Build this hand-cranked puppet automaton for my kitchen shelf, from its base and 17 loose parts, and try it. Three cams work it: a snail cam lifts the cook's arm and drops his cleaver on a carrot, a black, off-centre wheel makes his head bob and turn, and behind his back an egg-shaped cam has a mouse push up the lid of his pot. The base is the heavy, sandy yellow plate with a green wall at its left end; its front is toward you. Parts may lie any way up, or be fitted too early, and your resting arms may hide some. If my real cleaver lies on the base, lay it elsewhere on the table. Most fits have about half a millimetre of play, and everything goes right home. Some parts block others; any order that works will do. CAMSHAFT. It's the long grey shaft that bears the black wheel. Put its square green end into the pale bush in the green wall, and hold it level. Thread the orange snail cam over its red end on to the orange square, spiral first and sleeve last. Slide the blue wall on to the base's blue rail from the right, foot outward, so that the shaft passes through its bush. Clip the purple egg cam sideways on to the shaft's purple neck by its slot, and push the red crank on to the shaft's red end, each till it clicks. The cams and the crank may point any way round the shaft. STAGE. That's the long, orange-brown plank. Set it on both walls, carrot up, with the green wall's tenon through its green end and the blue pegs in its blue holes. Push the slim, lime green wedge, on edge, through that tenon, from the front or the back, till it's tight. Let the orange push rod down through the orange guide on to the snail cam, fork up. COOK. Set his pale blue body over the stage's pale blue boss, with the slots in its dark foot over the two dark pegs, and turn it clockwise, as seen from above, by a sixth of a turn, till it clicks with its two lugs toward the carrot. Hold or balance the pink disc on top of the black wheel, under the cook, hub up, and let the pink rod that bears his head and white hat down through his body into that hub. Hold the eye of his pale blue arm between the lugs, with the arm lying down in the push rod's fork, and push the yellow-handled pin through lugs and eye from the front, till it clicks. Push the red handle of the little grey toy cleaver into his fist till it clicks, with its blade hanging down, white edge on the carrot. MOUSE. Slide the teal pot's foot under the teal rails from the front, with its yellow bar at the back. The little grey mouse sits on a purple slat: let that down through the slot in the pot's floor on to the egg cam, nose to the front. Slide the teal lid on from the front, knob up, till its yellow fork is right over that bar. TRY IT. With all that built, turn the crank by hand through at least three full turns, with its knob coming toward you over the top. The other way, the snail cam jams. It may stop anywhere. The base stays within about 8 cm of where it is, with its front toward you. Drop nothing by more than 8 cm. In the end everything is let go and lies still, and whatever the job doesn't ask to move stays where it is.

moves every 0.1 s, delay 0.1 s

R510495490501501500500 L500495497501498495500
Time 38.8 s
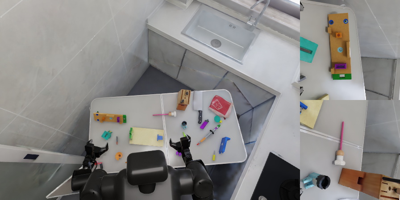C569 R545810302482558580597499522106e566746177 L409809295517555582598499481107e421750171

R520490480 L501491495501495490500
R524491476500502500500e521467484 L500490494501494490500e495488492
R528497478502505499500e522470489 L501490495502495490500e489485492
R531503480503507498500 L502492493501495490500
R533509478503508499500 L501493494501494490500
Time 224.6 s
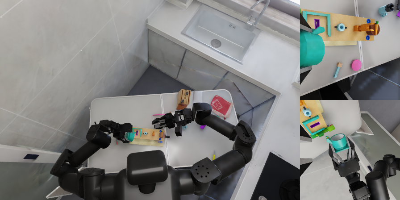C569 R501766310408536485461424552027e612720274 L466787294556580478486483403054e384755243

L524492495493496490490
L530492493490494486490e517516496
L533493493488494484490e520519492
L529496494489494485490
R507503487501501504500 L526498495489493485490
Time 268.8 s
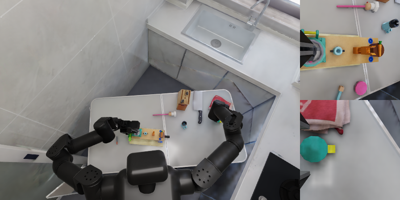C569 R630829338522597486447500415068e601721287 L470795307546588494488500401006e379738262

hold
R503511499 L500501499500500500514
R506522497 L500500499500500500509
R507525495 L500500500500500500506
R507522495500499500500 L500499500
R505516496 L497494500
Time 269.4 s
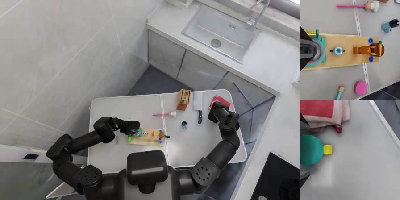C569 R632838338521597487448500415068e598726287 L470795307546588494488500401015e379738262

R504511496 L494489501
R501505499500501500473 L492487502
R500502500500501500473 L493488502
R500500500500500500480 L495489502
R500500499500500500489 L496491502
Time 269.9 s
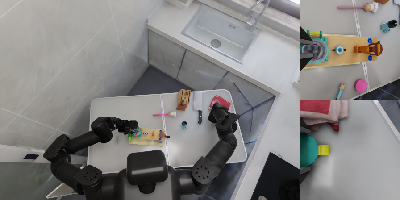C569 R633841337521597487447500415053e597729288 L468790307547588494488500401015e377736261

R500500499500500500489 L496492501
R500500499500500500488 L495493501
L496493501
L496493501
L497494501
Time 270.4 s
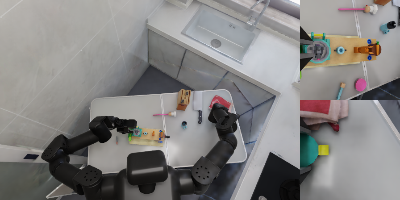C569 R633841337521597487448500415053e597729287 L466787307547588494488500401015e376734261

L498497501
hold
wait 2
R493486499
R487473498
R484465501
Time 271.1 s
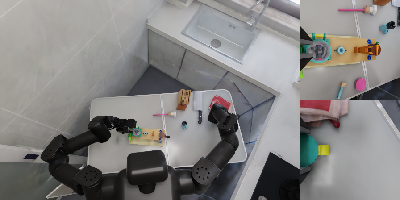C569 R630836335521597486447500415053e600725286 L465787308547588494488500401015e376733261

R490478502
R484483501502501504490
R477481497504504506490
R474478498505505508490
R470479499506505509490
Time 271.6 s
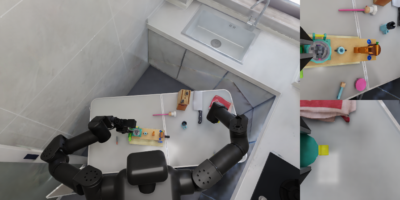C569 R620826334513599489444499417053e608715281 L465787308546588494488500401015e376733261

R469480498507506510490
R469481498506505510490
R470482498506505509490
R468482498506506509490
R467482497506506509490
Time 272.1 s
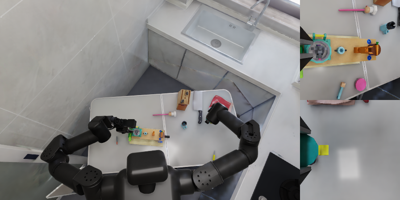C569 R604817331496600499436496424053e614710272 L465787308546588494488500401015e375733260

R480488499504503505490
R480489499503502505490 L499495501502503497500
R473486497504504507490 L499490502505507495500
R467483497505505508490 L497490503506508494500
R480489499504503505490 L498494501503505496500
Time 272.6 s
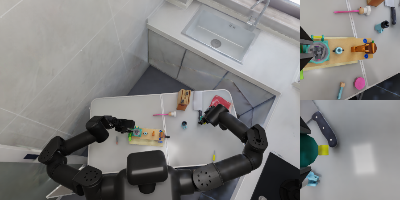C569 R590811329484598506431493428053e618708266 L466783308552586495480507402015e373731258

R480489499504503505490 L498496502503505497500
R473487497504504507490 L501494502505508495500
R466485496505504508490 L500493504506509494500
R479490498503503505490 L499497503504505496500
R479491498503503505490 L500497503504505496517
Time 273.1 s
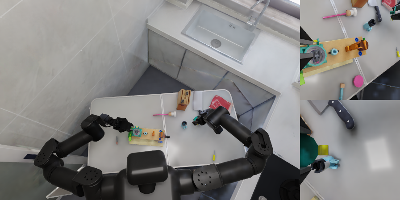C569 R577805327474596513428490432053e620707261 L465780309557582495470516406015e371729255

R473488497504504506490 L503494504505507495517
R466486495505504507490 L502493506506508494513
R479491498503503505490 L501496504504505496500
R479491497503503505490 L501497504504505496500
R473488497504504506490 L503495504505508495500
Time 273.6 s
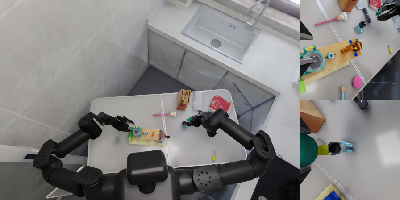C569 R565800325466592521424487436053e621706258 L467777311564577495461527412032e371729254

R466486495504504507490 L503494506506509494500
R479492497503502505490 L503496504504506496500
R479492496503502505490 L503497504504505496500
R473489496504504506490 L505494505505508495500
R466487494504505508490 L505494507506509494500
